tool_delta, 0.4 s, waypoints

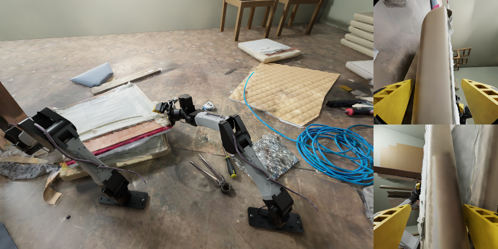R -157 622 748, -96 23 18, 26 95 17, 89. L -633 630 659, 21 24 95, 23 -95 19, 88. Camera 756, 0 68 74, 100 0 0

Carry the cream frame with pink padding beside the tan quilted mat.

R492505507499500501499 L496502507500498500499
